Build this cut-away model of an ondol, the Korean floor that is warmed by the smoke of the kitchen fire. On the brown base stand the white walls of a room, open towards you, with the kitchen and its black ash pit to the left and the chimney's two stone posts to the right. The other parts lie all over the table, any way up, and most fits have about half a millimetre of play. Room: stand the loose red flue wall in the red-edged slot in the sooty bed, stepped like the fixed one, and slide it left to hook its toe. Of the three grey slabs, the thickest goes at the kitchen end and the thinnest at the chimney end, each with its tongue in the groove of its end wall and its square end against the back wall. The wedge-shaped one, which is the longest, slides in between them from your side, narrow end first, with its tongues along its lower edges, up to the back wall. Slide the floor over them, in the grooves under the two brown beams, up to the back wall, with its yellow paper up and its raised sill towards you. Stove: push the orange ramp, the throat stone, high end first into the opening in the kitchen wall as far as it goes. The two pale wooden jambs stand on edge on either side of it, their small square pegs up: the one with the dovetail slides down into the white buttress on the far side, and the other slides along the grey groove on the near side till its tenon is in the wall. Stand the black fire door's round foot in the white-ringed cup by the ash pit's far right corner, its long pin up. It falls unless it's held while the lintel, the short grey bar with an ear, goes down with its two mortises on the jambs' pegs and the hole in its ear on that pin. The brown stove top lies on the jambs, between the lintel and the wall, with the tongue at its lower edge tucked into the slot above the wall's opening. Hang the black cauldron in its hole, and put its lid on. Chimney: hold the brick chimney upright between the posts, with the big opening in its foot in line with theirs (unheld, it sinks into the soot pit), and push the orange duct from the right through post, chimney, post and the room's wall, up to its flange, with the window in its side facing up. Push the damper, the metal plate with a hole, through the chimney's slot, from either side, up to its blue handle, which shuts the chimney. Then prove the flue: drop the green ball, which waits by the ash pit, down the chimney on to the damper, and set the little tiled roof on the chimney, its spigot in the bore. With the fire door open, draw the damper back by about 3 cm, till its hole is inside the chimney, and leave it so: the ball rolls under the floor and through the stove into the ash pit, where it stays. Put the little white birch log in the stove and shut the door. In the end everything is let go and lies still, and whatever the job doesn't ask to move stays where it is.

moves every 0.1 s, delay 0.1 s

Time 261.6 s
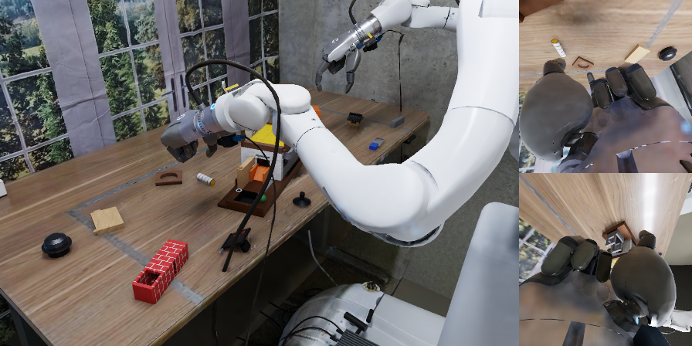C528 R563586553498600493596500471068e681541539 L462602463502595531400503498049e546568360

R516501521503500499500 L480502493496494499510
R520500525503499499500e502501498 L475506489494492499510
R523500531504500499500e502501498 L468506488494491499505
R514500521 L479504493496495499500
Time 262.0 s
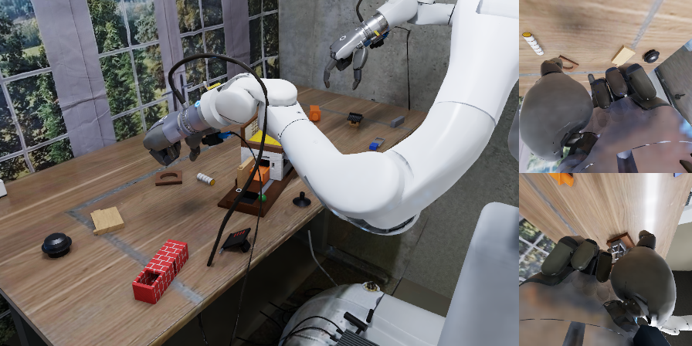C528 R570586562499600498596500472068e683540539 L453603459500597525401504487058e540567365

R514500520 L480504493496494499509
R520501524 L475507490495492499509
R523500531501501499500 L469507488494491499505
R515499521 L480505494496495499500
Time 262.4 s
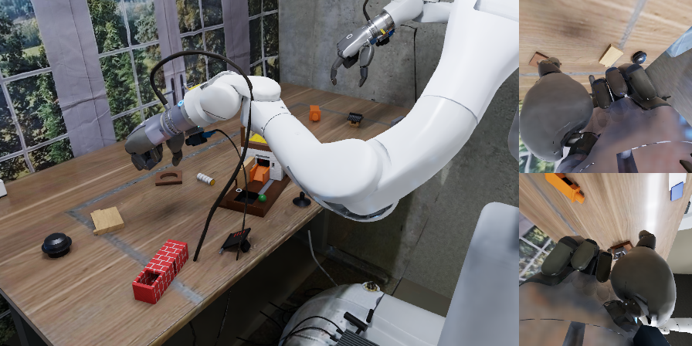C528 R578587571500600499596500472068e683540539 L442605455499598518403503477066e535565371

R505498509e497504500 L479505494496494499506
R500498501e497507499 L474509490494491498506
L469510488494490498500
L468510490494490499500
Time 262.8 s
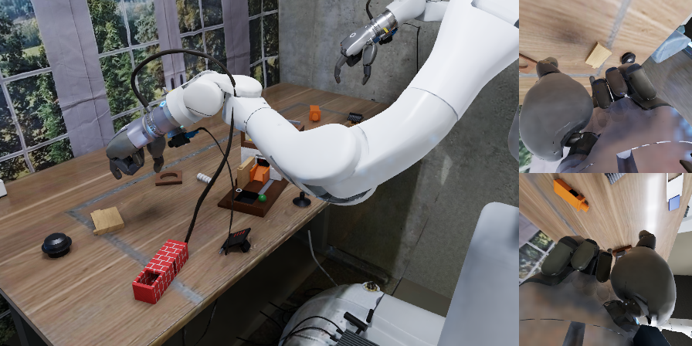C528 R579586574500600499596500471068e682540539 L432607450499599511406503466071e529562379

L470512490493490499500
L474513492494491498500
L484508496496495499500
L489509497498497500500
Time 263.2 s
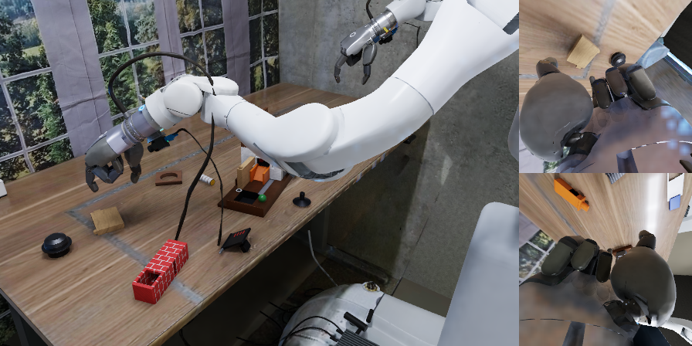C528 R579586574500600499596500471068e682540539 L422611446499600503411501455071e525559389

L491514497498498500500
L494517497
L495513499499499499500
L496510499
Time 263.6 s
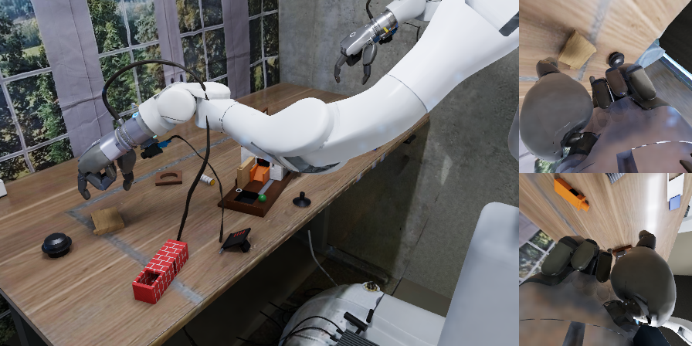C528 R579586574500600499596500471068e682540539 L418616445499600501412499453071e524559393

L496508499
L497508499500499499500
L497508499
L497507500500499499500
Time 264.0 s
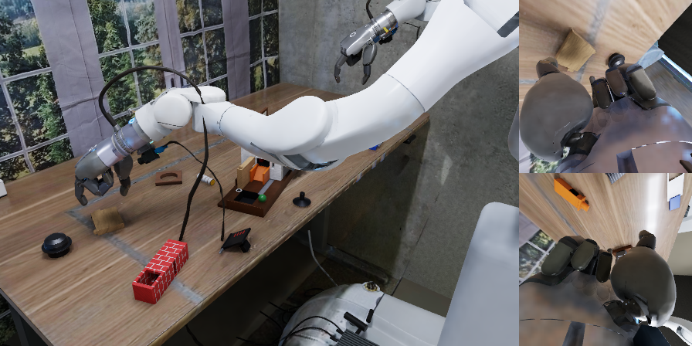C528 R579586574500600499596500471068e682540539 L417619444499600501412500452071e524558395

L498506500
L499504501
L500502501
hold
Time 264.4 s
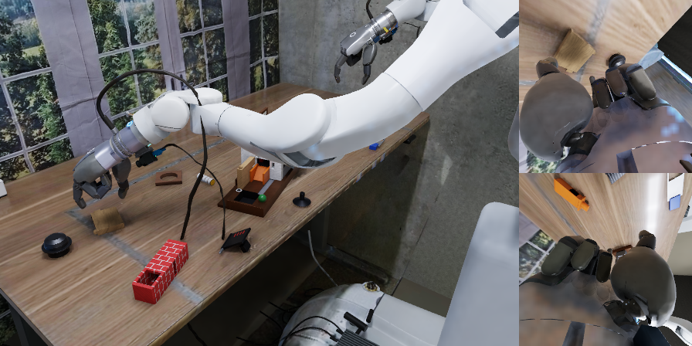C528 R579586574500600499596500471068e682540539 L416620444499600501413500451071e524558396

L501501501
L501502501
L501502501
L501502501
L501502501
L501502501
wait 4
L501512499499500500500
L501523499
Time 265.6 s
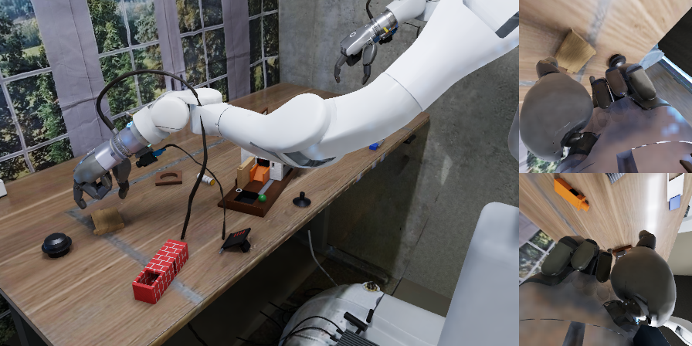C528 R579586574500600499596500471068e682540539 L415621444499600500413499451071e525559397

L503527499499499499500
L503524497
L502518498
L501514499
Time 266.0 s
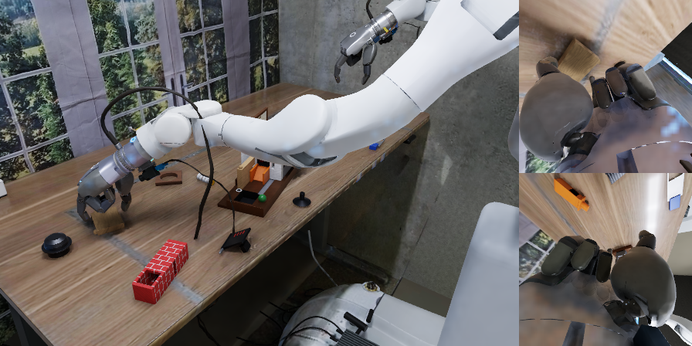C528 R579586574500600499596500471068e682540539 L416630444499600500413499451071e526560401

L501508499499500500469
L501503499499500500469
L500500500500500500488
L500500500500500500488
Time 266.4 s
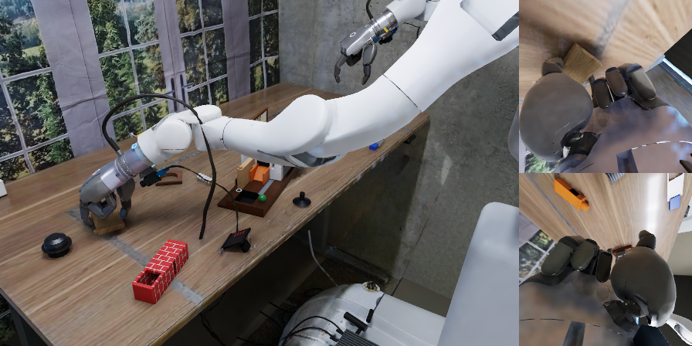C528 R579586574500600499596500471068e682540539 L416632444500600499413499450057e526560402

L500500500500500500488
L500497500
L500494500
L499486499
L499481498
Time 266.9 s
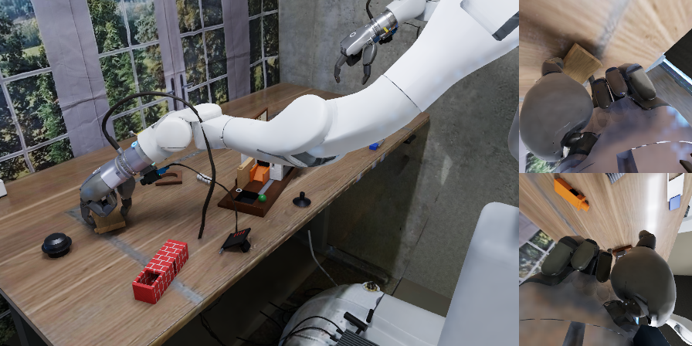C528 R579586574500600499596500471068e682540539 L417630444501600500413500450057e526559400

L499473499
L499467500
L498477500
L497489500
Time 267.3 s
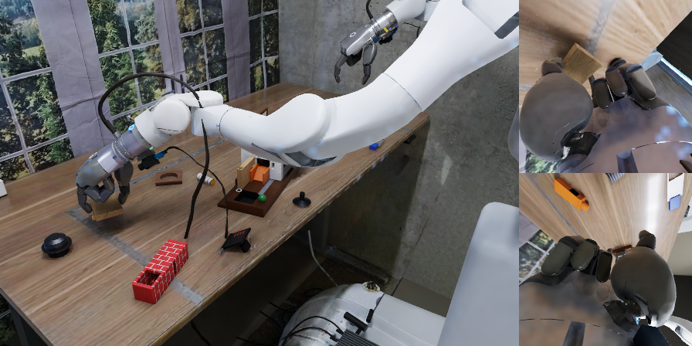C528 R579586574500600499596500471068e682540539 L416620444500600500413500450057e525559397

hold
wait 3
R489496491 L502493500499503504490
R478491482 L503486502498507508490
R472488476 L504484502498508510490
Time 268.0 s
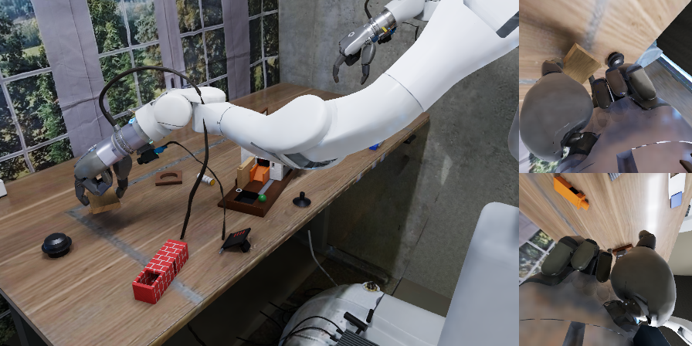C528 R575584571500600499596500471068e682540540 L416616445494600499411494454057e525559394

R483493485 L504492501499505506490
R483492485499500500500 L506494502499505506490
R478490482498502500500 L506489504499507508490
R473487476497502501500e491505503 L508487505498508509490
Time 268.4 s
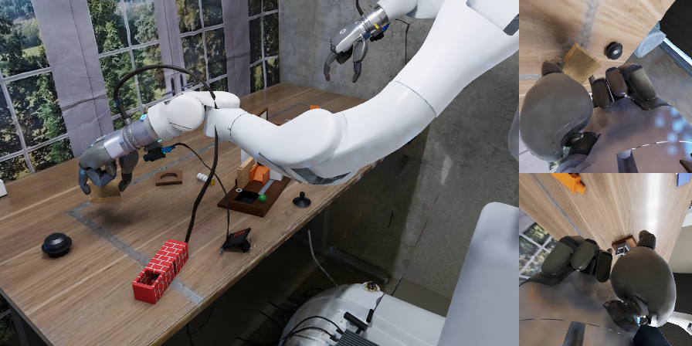C528 R567581564500600498595500470068e680540541 L418612446483599498409484463057e528562387

R484492485e493506501 L506493502499505506490
R482491484498501501500 L507494503499505506490
R477489481497503501500 L509491505499507508490
R472486475496503502500 L511489507499508510490
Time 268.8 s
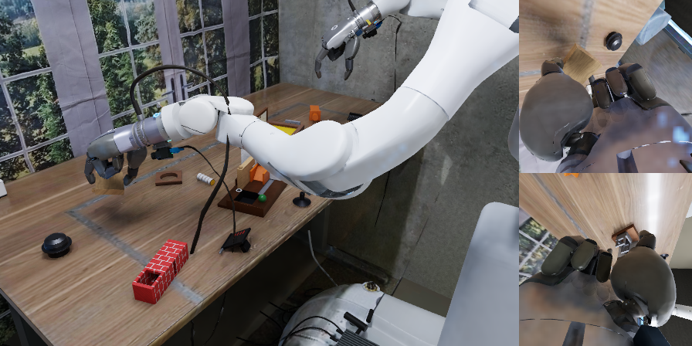C528 R558577557499600495594500467068e676542542 L421608448473596499408474471057e531564381

R483492484 L508495503499505505490
R483491484497501501491 L509496504499505505490
R478489481496503500491 L509490506499506508490
R473486476496503501500 L513490508498508510490
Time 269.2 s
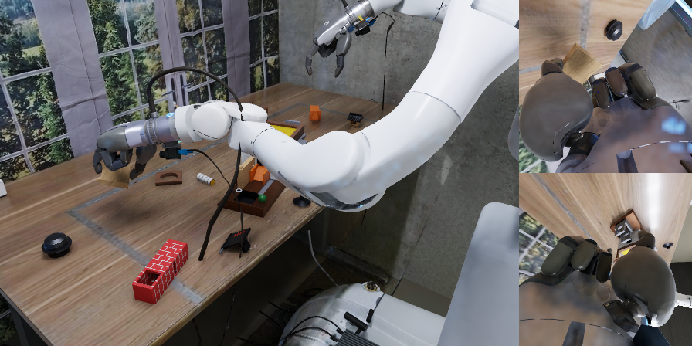C528 R550573551497599490593499463061e672543543 L425604451463593500409464479057e534566376

R483491484 L509495504499505506490
R483491484498501501494 L510496505499505505490
R478489482497503501494 L511491508499507508490
R473486476496502501500 L514489509498508510490
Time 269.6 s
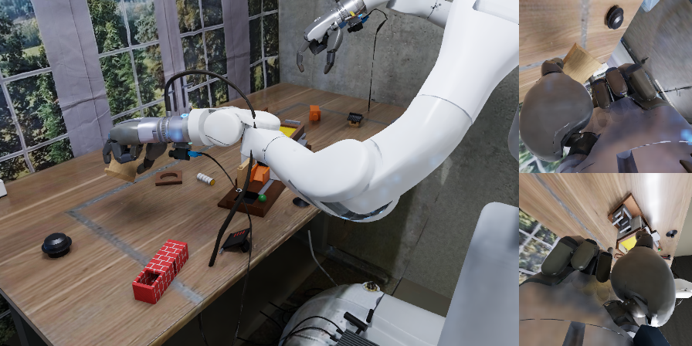C528 R542569544496599486591499460055e666544544 L429601454453588503412454488057e537567371

R483491485 L509496504499504505490
R482490485498502501494 L510497506499505505490
R477489482497504501494 L513492509499507508490
R473486474496503501500 L516491510498508509490
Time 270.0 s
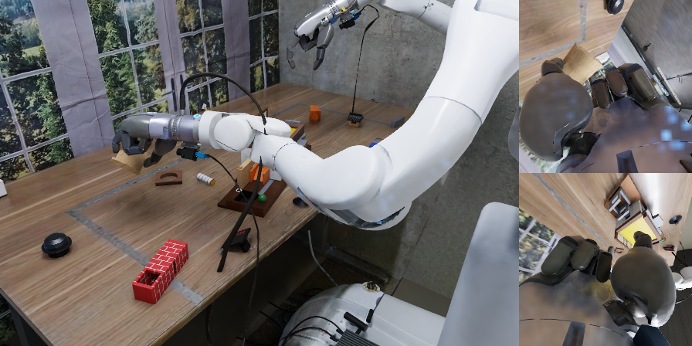C528 R534565537494598483590498456049e659546546 L433597457444583506417445495057e540568368

R483491484 L510497506498505505490
R483491484498501501494e484497504 L510497507499505506490
R478490482497503501494e479497503 L513492509499507509490
R473486476496503502500 L517492511498509509490
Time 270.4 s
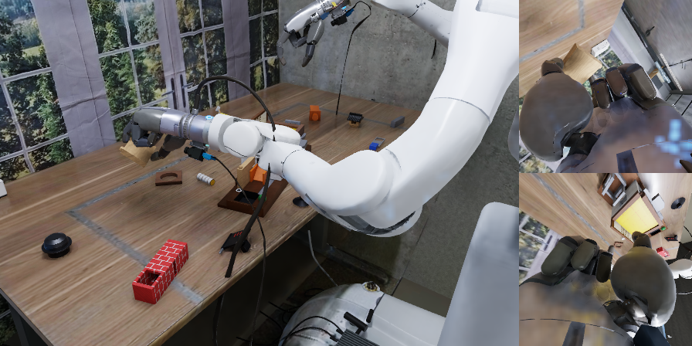C528 R526561531492597479588497453042e650547546 L437594460436576509423436503057e542568365

R483491484497501501500 L511497506498505505490
R483492484497501500495 L511496506499505505490
R478490482497503500495 L514492510499507508490
R473487476496503501500 L516492512498508510490
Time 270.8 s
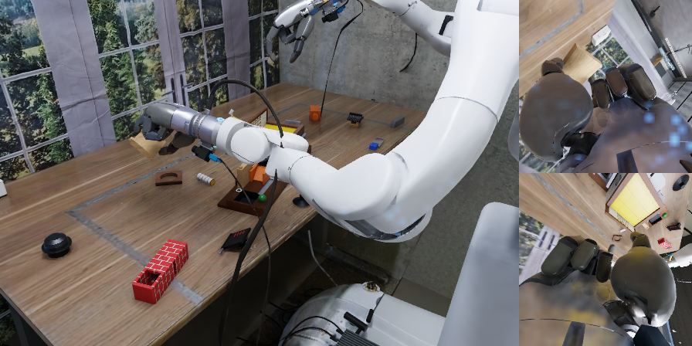C528 R518557524491596475587496450037e641547546 L442591463430570514431428511057e543567362

R483492484497502501500e483493502 L510497507499505505490
R483493485497502501495e483492502 L511497506499505505490
R478491483497503500495 L513492509499507508490
R473488476496503501500 L516491512498508509490
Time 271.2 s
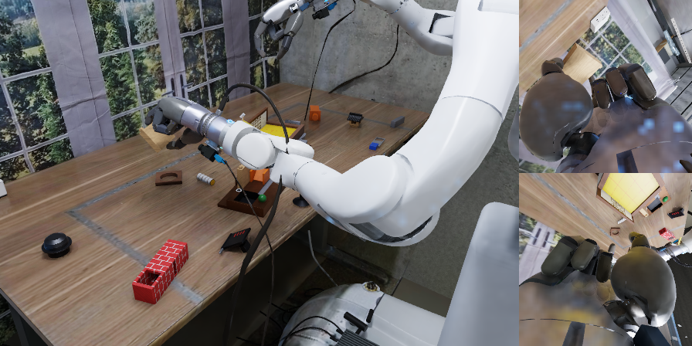C528 R509553517488595471585494447032e632546546 L447588467424562520440422517057e544567360

R484493485 L511497506498505505490
R484495485498502500500 L511496507499505506490
R477493483497504500500 L513493510499507508490
R472490475495503501500 L516493511498508509490
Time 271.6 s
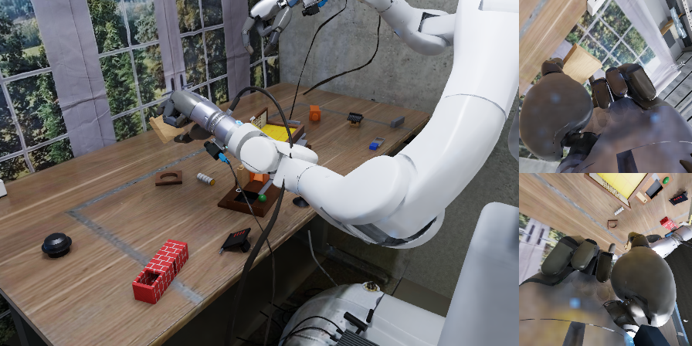C528 R501550510486594468583493444032e622545544 L452584471420555526450416524057e545566358

R483494485497502501500e483492497 L509497505498504506490
R483496486497503500500e483491497 L509497506499505506490
R477496484497504500500 L512494508499507508490
R471495476496503501500 L515493510498508509490
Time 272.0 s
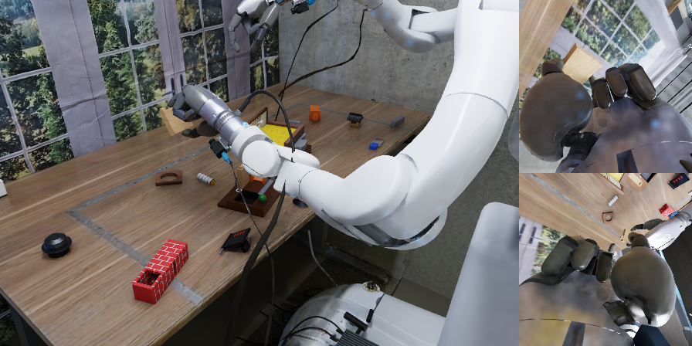C528 R493547503483592463580491441032e613543541 L457581474417546532462412528057e545566357

R482498486497502501500 L509498506498504505490
R483504487 L509497506498504506490
R477510485499502500500 L512493509498507508490
R474512478 L513491511498508509490
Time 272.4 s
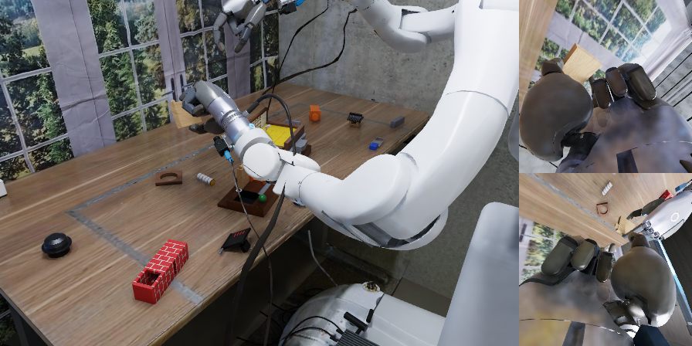C528 R484547496481590461579491440032e605543536 L462579478416539538473410533057e544565356

R484509487 L515488512498509512490
R494504497 L519486515498511514490
R499501503 L518487514498511513490
R499500502 L514489512498509511490
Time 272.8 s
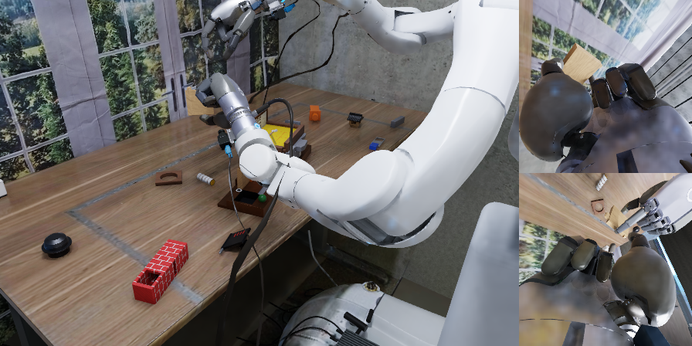C528 R480550492482590461579490440032e601543532 L470574483417525550495408538057e543564356

R499501502 L511491510498507510490
R499501502 L505495505499504505490
R500501502 L504495504500503504490
L505494505499504505490
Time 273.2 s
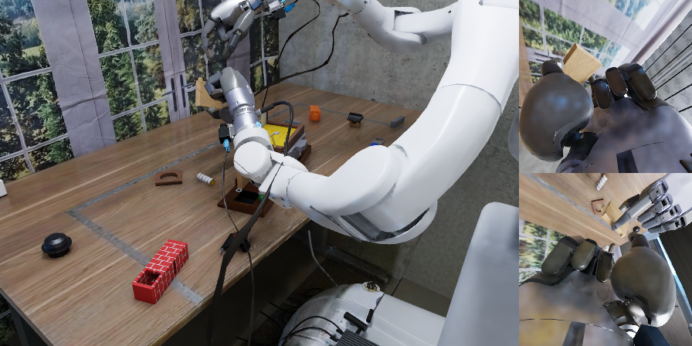C528 R480549492482590461579490440032e601543532 L474571486419518556507408539057e541562357

L505494505499504505490
R500501502 L504495504499503504490
R500501502 L504496504500503503490
L504496504500503504490
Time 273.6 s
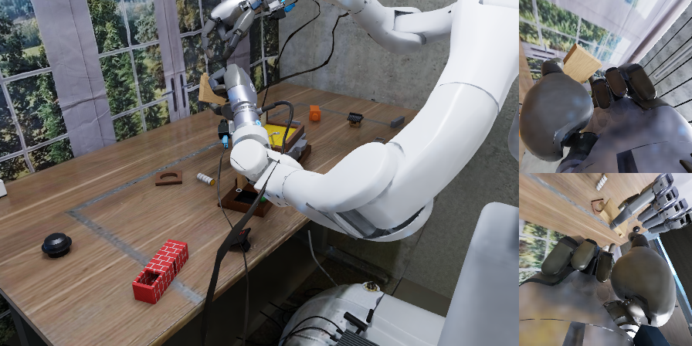C528 R480549492482590461579490440032e601543532 L476569488421514560514409539057e540562357

L503496504499502504490
L503496504499502503490
L502497502
L501498501
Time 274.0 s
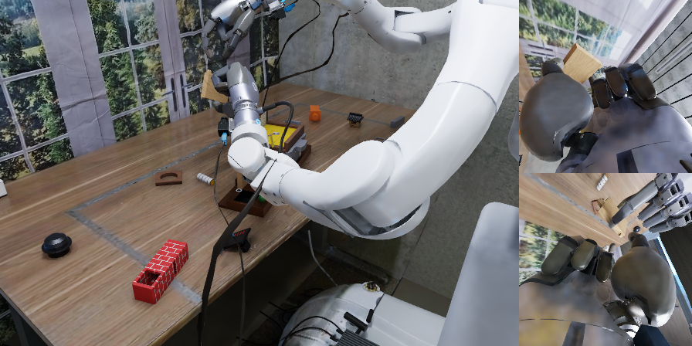C528 R480549493481590461579490439032e601543532 L477568489422511561518410540057e539561358

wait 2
R492508497499501500500
R487514494
R490514492
R493512493499500499500
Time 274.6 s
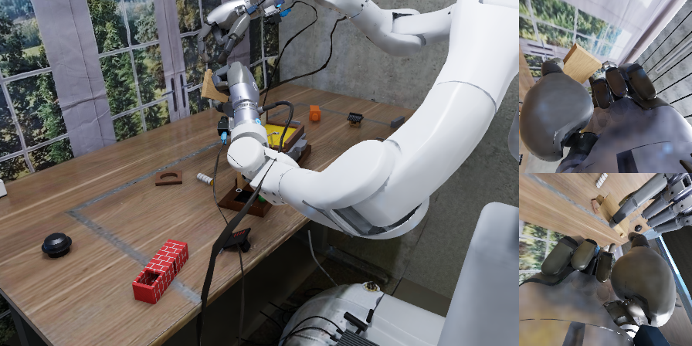C528 R477553492481590461578490438032e600544530 L477568489422511562519410540057e539561358

R493510494
R494510493
R496509494
R497508495
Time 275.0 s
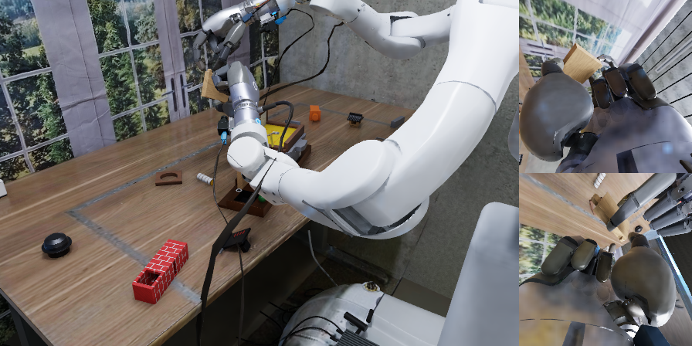C528 R474557490481590460578489438032e599545528 L477568489422511562519410540057e539561358

R498507495
R499505495499500500500
R499505495
R498506495
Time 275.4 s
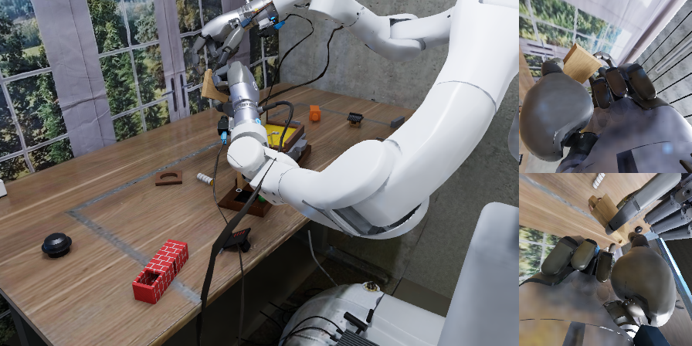C528 R474559489481589460578489438032e599546527 L477568489422511562519410540057e539561358

R498505495
R499503496500500500469
R500501497500500500469
R500500499500500500490
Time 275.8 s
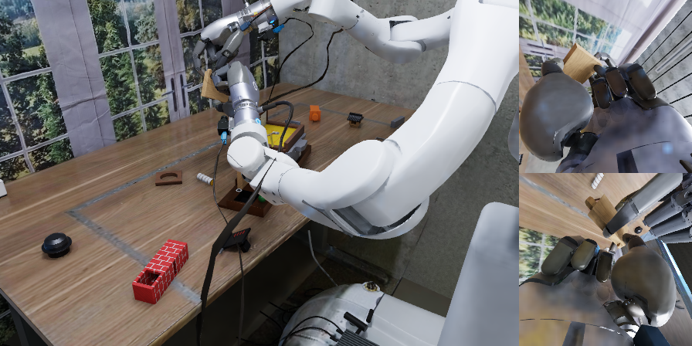C528 R473560489481589460577489438012e599547526 L477568489422511562519410540057e539561358

R500500499500499500490
R500500499500499500490
hold
hold
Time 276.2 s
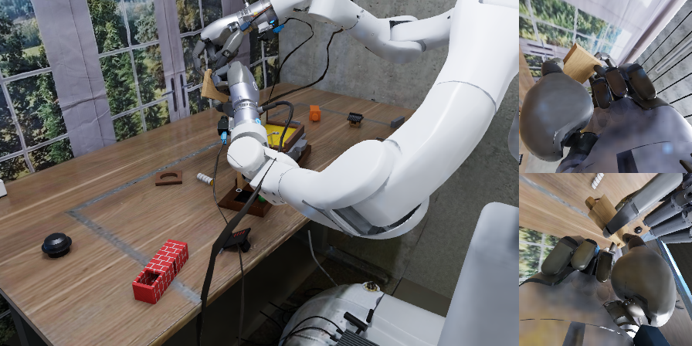C528 R473560488481590460578489438012e599547526 L477568489422511562519410540057e539561358

hold
hold
hold
L500499500
L500499500501500500520
